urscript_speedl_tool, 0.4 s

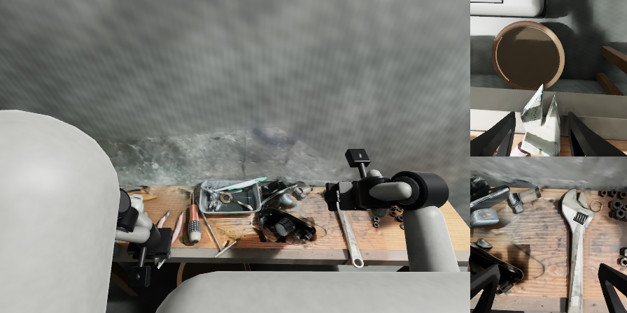R 283 516 353, -2 85 53, 100 1 3, 89. L -216 657 259, 6 100 -2, -100 6 -1, 47. Base. Camera 671, -1 71 70, 100 1 0

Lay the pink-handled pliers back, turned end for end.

speedl(in_tool([0.000, 0.000, 0.000, 0.00, 0.00, 0.00]), a=5) # right
rq_move(2) # right
speedl(in_tool([-0.006, -0.001, 0.000, 0.02, -0.01, -0.01]), a=5) # left
rq_move(255) # left
set_base([0.000, 0.000, 0.000])
